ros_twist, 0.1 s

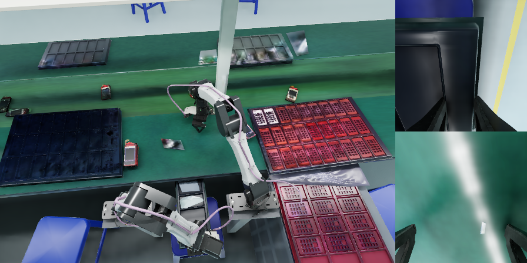R 415 -71 21, -15 3 -99, 95 -28 -15, 90. L -129 -9 -56, 0 0 -100, -100 -6 0, 26. Camera -197 -23 938, 53 -2 -85, -6 -100 -1

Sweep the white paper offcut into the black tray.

right_twist: {linear: {x: -0.012, y: 0.001, z: 0.002}, angular: {x: 0.00, y: 0.00, z: 0.00}}
right_gripper: {position: 0.090}
left_twist: {linear: {x: 0.004, y: -0.003, z: 0.002}, angular: {x: -0.02, y: -0.02, z: 0.00}}
left_gripper: {position: 0.000}
